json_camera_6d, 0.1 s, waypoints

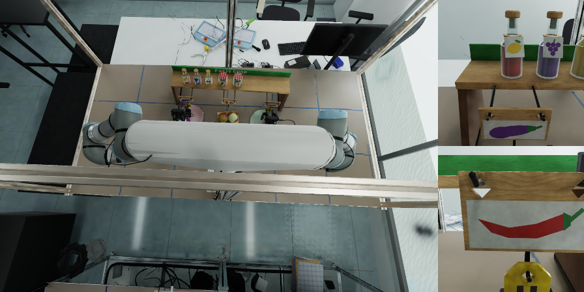R 404 -286 1577, 7 -85 52, 100 7 -4, 44. L -262 -289 1439, 6 -77 64, 100 6 -3, 62. Camera 1540, -1 -29 -96
{"right": {"position": [0.404, -0.286, 1.577], "rotation": [0.004, -0.523, -0.852, 0.997, 0.066, -0.036], "gripper": 0.044}, "left": {"position": [-0.262, -0.289, 1.439], "rotation": [0.010, -0.640, -0.768, 0.998, 0.056, -0.034], "gripper": 0.062}}

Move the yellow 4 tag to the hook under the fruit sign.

{"right": {"position": [0.405, -0.285, 1.575], "rotation": [0.002, -0.522, -0.853, 0.998, 0.051, -0.029], "gripper": 0.030}, "left": {"position": [-0.262, -0.289, 1.438], "rotation": [0.010, -0.640, -0.768, 0.998, 0.056, -0.034], "gripper": 0.062}}
